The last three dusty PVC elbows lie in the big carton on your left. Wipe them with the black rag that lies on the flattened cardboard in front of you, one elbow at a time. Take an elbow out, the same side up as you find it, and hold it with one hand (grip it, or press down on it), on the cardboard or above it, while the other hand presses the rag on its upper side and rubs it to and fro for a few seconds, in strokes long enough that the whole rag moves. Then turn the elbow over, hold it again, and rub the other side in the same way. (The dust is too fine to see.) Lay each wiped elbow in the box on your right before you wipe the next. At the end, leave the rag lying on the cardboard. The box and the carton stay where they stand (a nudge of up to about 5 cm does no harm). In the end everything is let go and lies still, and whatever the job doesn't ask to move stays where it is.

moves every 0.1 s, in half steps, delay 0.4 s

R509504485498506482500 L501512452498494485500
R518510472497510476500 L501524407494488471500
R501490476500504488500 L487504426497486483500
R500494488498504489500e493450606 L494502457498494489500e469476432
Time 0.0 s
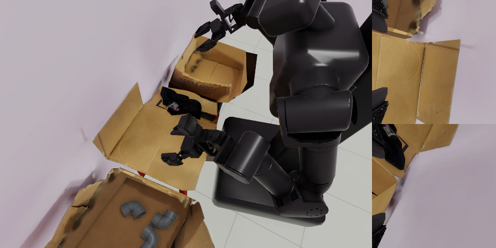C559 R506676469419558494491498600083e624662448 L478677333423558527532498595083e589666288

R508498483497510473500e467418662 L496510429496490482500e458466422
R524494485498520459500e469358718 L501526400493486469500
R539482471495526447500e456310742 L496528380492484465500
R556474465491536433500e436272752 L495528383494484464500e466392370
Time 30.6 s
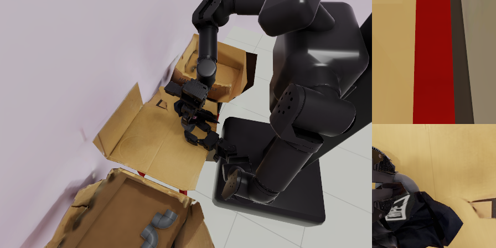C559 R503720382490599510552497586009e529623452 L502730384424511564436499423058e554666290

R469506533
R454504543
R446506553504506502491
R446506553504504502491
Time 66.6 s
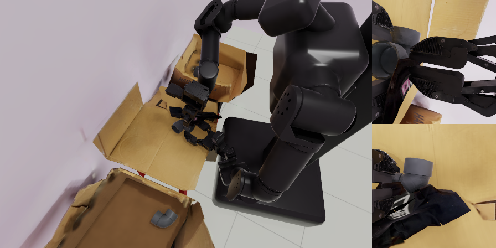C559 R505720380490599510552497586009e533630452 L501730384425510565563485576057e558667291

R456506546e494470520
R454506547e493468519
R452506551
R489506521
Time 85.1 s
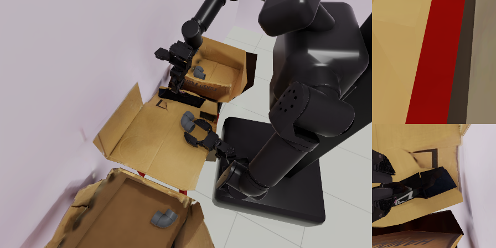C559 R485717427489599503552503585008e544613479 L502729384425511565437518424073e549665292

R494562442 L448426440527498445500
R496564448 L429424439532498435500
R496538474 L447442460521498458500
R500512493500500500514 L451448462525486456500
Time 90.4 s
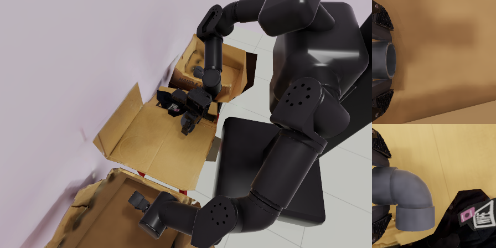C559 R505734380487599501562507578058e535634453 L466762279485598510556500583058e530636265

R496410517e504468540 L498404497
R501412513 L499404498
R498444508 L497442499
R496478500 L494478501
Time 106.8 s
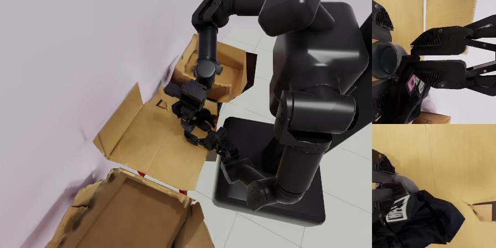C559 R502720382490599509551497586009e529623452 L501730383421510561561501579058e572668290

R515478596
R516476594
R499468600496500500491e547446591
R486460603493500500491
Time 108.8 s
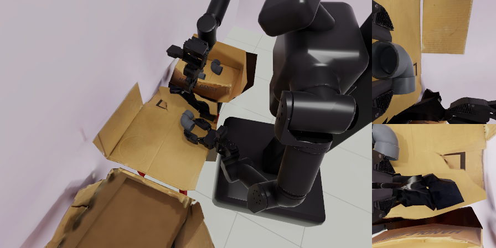C559 R504704421492600503551501586009e551606486 L501727383421510561561501579058e572666286

hold
L500480500465504527490
L500462500430510553490
L499448503420514564490
L500452504420512564490
L503464505420512564490
L502474503420512564490
L502488503418512565490
L501496506418512565490
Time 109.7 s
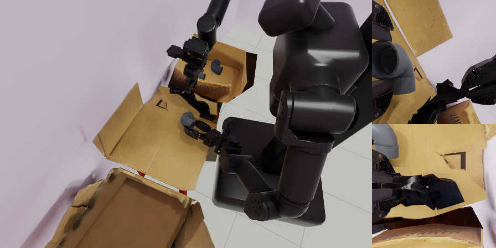C559 R504704420492600503551501586009e551606486 L501721383421512561555558560058e569663278

L504492510420514564490
L505488508420514564490
R502508458 L504492507418514565490
R507516418 L505498508418514565490
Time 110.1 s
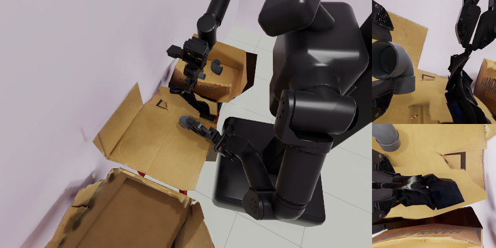C559 R504704420492600503551501586009e550606486 L500718382421511560512599498058e565662278

R514518394499498503491 L503510508420514564490
R510512440 L501508506448510545490
R510512440 L499518503443510548490
R507516420 L499538503425512561490
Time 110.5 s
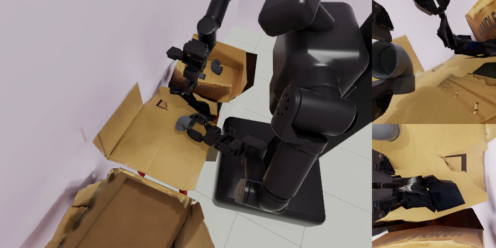C559 R504705416492600504551501586009e548608483 L501717383421512560474582449058e559664283

R512520398 L491552501418512568490
R503526414503500501491 L489538502452506540490
R496532425506500501491 L493520504489502512490
R489542453509500499491 L498516504
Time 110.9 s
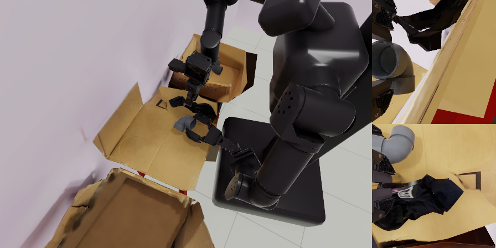C559 R506708397490599503551502586009e538614471 L502722383422511561443526422058e554664287

R485550472508500497491 L502518503
R487542487 L502514503
R492530491 L505512504
R484514505 L506506506
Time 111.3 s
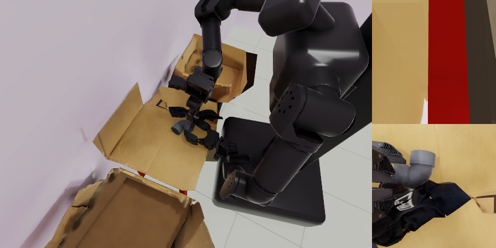C559 R506715382491599507550499586009e531620457 L501728383421510561439500421058e552665289

R472506515 L506502506
R456504528 L505500508
R442504539500504504491 L505500508
R466504521501506506491 L504500507
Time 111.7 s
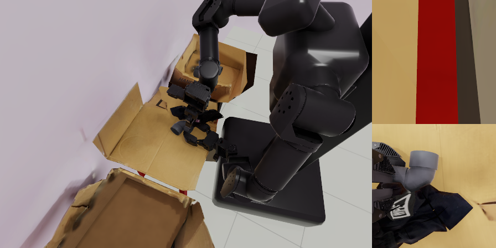C559 R506720381492599509549496587009e529623452 L500730382421510560439499420058e553666291

R500504496503506505491 L506500506
R531506474 L506500506
R547506461 L506500506
R554506459 L504498507
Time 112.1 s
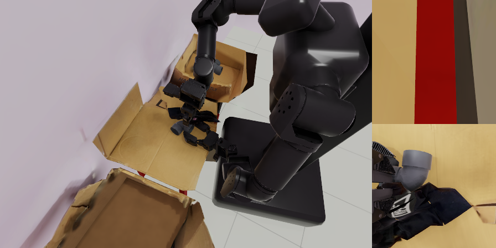C559 R500720384492599509550497587009e529622453 L500730382421510560440499420058e553666291

R556504461 L504496507
R524504485 L504496507
R489504512 L503496505
R462504531 L503496505
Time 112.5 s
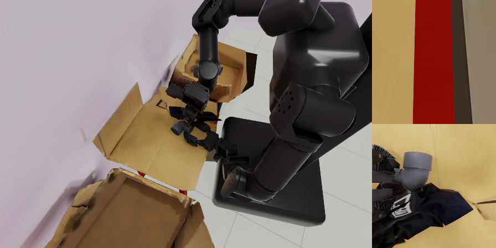C559 R505720380490599510552496585009e529624450 L500730382421511560440499420058e553666291

R449502539 L503498505
R442502543500504504491 L503498505
R439502543500504504491 L502498503
R473504517502504503491 L504498502
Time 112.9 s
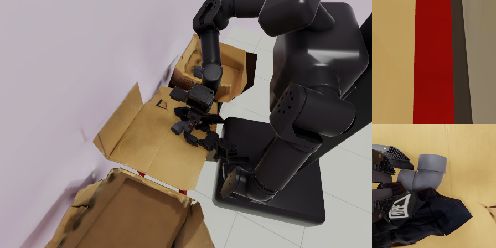C559 R507720379493599509549496587009e529624450 L500730383421511560439499420058e553666291

R503504493503504505491 L504498502
R532504475 L504498502
R546504464 L504498502
R556506458
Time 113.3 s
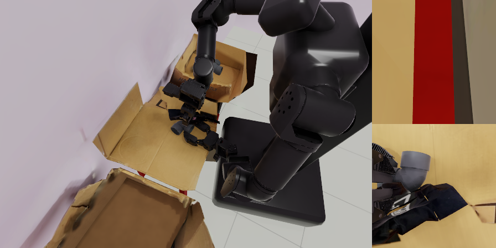C559 R501720384493599508549496587009e529622453 L500730383421511560439499420058e553666291

R558508457
R524506485
R490506514
R465504531 L497498499
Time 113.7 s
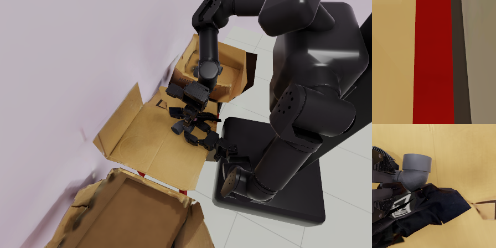C559 R504720381490599511552496586009e529623451 L501730383421511561439499421058e553666291

R452504540 L496498498
R441504546502506503492 L496498498
R437504546500506504492 L496498498
R469506522500506504492
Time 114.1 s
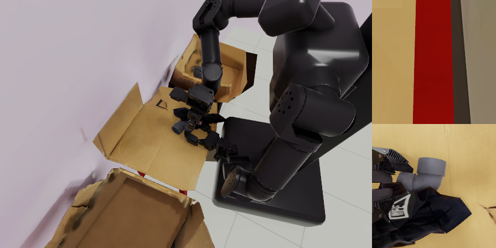C559 R508720378493599508548496588009e529624450 L501730383421511561439499421058e553666291

R503506498503506505492
R529506479
R544506465
R556508458
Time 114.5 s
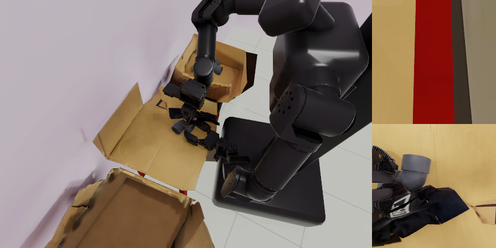C559 R500720384492599508550497587009e529622452 L501730383421510561439499421058e553666291

R561508457498496497492
R525508487
R491506515
R466504533
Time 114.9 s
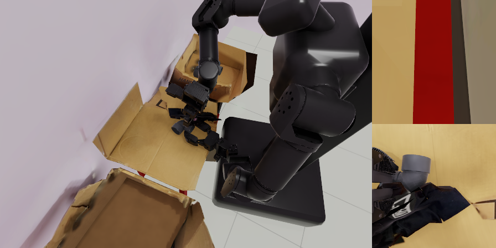C559 R505720380489599510552497585009e529624450 L501730383421511561439499421058e553666291

R451504542
R445504544
R443504548
R474506523 L504498502
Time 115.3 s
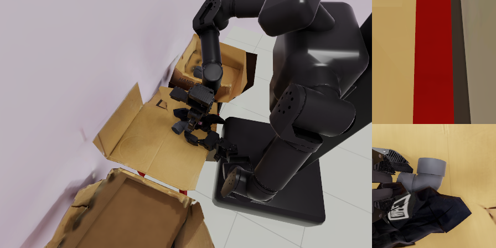C559 R508720378492599508549497587009e529624450 L501730383421511561439499421058e553666291

R507506496502506503492 L504498502
R535506476 L504500502
R549506465
R540508470
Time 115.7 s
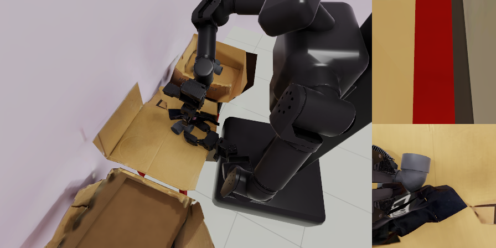C559 R500720384491599509550497587009e529622452 L500730383421511560439499421058e553666291

R525510484
R513508494
R511506495
R511506495
